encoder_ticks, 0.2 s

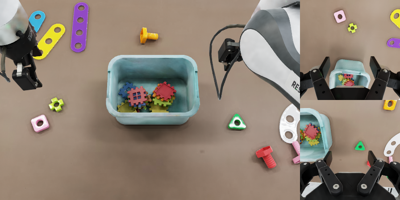R joints 10 -4 9 -113 3 110 18, 504 -209 225, 0 5 -100, 3 -100 -5, 80. L joints -7 -16 -12 -121 -4 106 -115, 456 274 250, 0 0 -100, 98 19 0, 79. Camera 150 0 856, 38 2 -93, 6 -100 1
2167,2002,2147,759,2084,3304,2247,80,1973,1871,1910,669,2007,3251,738,79

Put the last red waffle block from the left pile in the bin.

2162,1965,2139,725,2078,3295,2215,80,1981,1856,1904,658,2004,3248,745,80
